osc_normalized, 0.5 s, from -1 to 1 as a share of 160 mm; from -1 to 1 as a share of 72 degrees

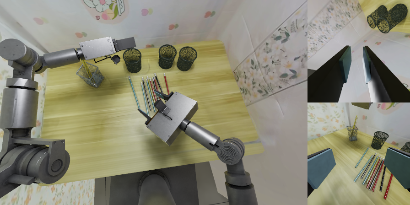R 397 23 172, 60 66 -46, 75 -66 4, 82. L 582 88 262, 39 -91 -14, 53 35 -78, 19. Camera 251 28 640, 30 -4 -95, -2 -100 3

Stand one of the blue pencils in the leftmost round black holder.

[-0.065, 0.151, -0.056, 0.010, 0.071, 0.004, -1.00, 0.000, 0.000, 0.000, 0.000, 0.000, 0.000, 0.54]
